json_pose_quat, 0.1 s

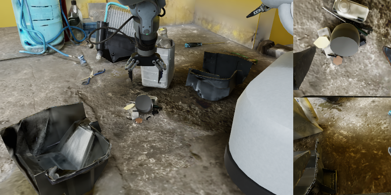R 260 -460 287, 79 13 -61, 15 -99 -2, 101. L 383 101 133, 19 -20 -96, -76 -65 -1, 88. Camera -142 735 527, 55 -68 -48, -77 -64 0
{"right": {"position": [0.260, -0.460, 0.287], "rotation": [0.041, -0.894, -0.063, -0.443], "gripper": 0.101}, "left": {"position": [0.383, 0.101, 0.133], "rotation": [0.054, 0.900, -0.413, 0.128], "gripper": 0.088}}

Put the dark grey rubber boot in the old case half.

{"left": {"position": [0.388, 0.104, 0.124], "rotation": [0.053, 0.865, -0.487, 0.110]}}
